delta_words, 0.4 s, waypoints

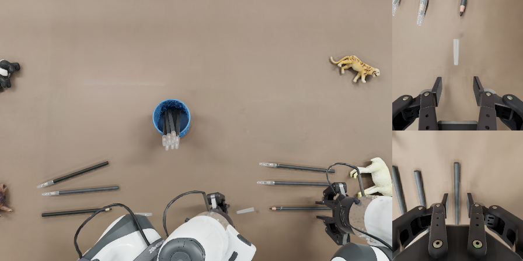R 312 852 -89, -16 99 -1, 0 -1 -100, 31. L 83 848 -107, 29 96 6, 21 0 -98, 50. Camera 883, 1 99 12, 100 -1 0

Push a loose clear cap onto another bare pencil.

R up 3 away 1 tipaway 1 tipleft 1 open 1 L right 17 away 6 tipright 1 open 1
